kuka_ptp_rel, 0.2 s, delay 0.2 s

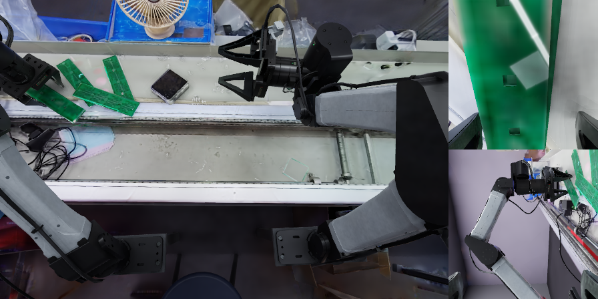R joints 7 105 43 61 -75 90, 352 -21 308, 14 99 0, -1 0 -100, 87. L joints 28 137 114 -65 2 -28, 414 451 132, 4 -1 -100, 83 -55 3, 67. Camera 57 5 682, 31 -4 -95, -4 -100 3

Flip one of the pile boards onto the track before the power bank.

R: PTP_REL {A1 -0.02, A2 -0.04, A3 0.03, A4 -0.13, A5 -0.01, A6 -0.02}
R: GRIP(88.3)
L: PTP_REL {A1 -1.55, A2 -3.36, A3 -3.24, A4 -0.39, A5 0.18, A6 -2.97}
L: GRIP(67.5)
